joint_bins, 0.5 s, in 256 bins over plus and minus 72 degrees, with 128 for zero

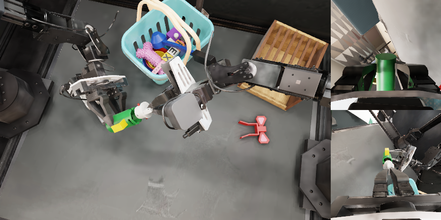R joints -14 4 19 56 34 -113, 27 40 204, -31 74 -59, 59 64 49, 9. L joints 36 7 46 -78 76 -91, -8 120 143, -79 -55 -28, 53 -37 -76, 38. Camera -115 -29 700, 28 8 -96, 24 -97 -1

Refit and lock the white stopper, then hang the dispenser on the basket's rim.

131 127 129 123 124 134 0 128 128 128 128 128 128 0
